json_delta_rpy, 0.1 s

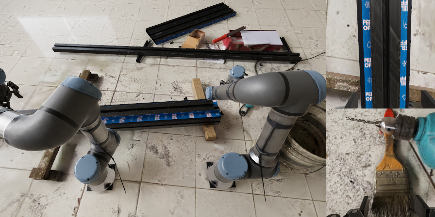R 568 -490 18, 30 -18 -94, -52 -86 0, 67. L 295 702 300, 0 0 -100, 100 6 0, 88. Camera -184 -25 1021, 52 0 -85, -2 -100 -2

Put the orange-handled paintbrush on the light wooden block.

{"right": {"position": {"x": -0.1, "y": 0.3, "z": 0.0}, "grip": 0.31}}
